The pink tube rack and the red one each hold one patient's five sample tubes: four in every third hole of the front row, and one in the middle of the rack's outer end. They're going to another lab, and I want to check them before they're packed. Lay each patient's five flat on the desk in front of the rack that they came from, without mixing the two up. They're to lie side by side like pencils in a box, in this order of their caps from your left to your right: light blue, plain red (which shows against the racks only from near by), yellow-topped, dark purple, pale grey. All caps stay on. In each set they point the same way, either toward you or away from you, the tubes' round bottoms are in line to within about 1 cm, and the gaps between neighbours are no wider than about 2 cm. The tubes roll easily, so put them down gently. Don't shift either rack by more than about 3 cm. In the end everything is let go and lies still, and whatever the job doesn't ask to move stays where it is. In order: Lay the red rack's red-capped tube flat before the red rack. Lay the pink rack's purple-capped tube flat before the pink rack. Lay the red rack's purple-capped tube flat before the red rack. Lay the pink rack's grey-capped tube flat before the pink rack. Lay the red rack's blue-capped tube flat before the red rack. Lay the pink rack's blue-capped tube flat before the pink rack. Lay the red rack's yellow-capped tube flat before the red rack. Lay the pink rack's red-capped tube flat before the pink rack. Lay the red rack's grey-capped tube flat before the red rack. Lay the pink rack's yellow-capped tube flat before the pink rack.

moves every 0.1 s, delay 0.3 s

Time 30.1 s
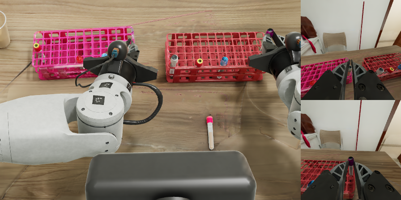C563 R573679384495537593600500506014e622621268 L493674375516536592599500483008e408633295

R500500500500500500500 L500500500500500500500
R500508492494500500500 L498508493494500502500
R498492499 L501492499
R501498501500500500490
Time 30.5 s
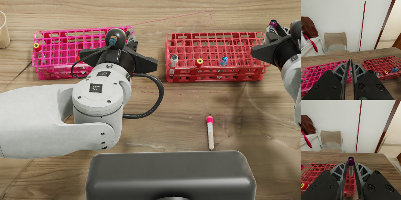C563 R572678381495544590600500505014e623618266 L491673372514544589599500484008e406631295

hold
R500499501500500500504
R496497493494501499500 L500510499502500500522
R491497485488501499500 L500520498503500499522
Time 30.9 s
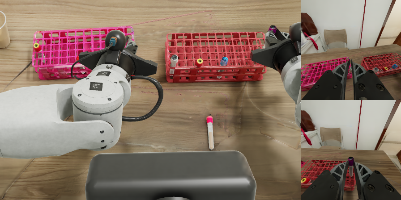C563 R572676381495544589600500506014e623617265 L492671372514544588599500484008e406631294

R488491483487500500490 L501534495503500499513
R489492483487501500504 L501538495504501499500
R483509474478501500500 L501537493503501500500
R476528462469500500500 L500531494502500500500
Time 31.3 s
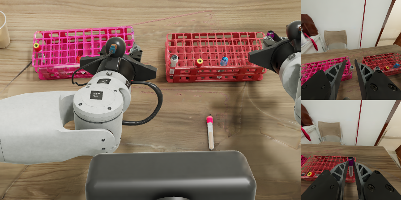C563 R569676375496558581600500504014e623617267 L491676372514539591599500485029e407634293

R474539460467500500490 L501518496
R475547460467501500490 L501508498e501507496
R477544463469501500504 Le500504497
R480539465471501500500e480518532
